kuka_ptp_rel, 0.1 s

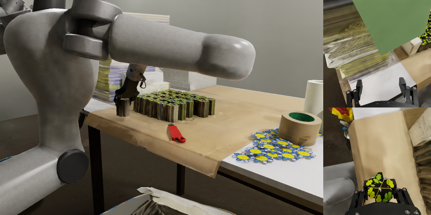R joints 75 46 -83 -129 80 58 -1, 271 39 71, 6 57 -82, 99 -12 -1, 42. L joints 71 47 -106 -121 -58 58 -64, 255 427 282, 74 -33 -58, -38 -93 4, 71. Camera -313 -764 319, 67 69 -26, 72 -70 1

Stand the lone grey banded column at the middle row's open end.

R: PTP_REL {A1 3.07, A2 0.68, A3 0.01, A4 -0.31, A5 4.67, A6 0.34, A7 -2.26}
R: GRIP(0.0)
